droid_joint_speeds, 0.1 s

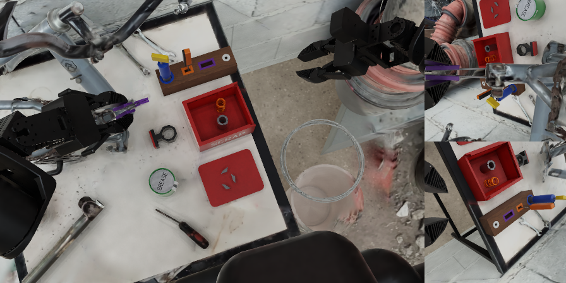R joints 96 -99 -86 -114 -57 32 34, 454 -264 172, 31 57 -77, 88 -48 0, 32. L joints 58 111 76 -129 -121 -41 39, 426 127 334, 25 -58 -77, 96 3 29, 20. Camera 160 53 1041, 22 -8 -97, -33 -94 0

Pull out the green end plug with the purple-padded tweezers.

[0.00, 0.00, 0.00, 0.00, 0.00, 0.00, 0.00, 0.66, 0.06, -0.06, -0.06, 0.02, -0.12, 0.10, 0.02, 0.81]
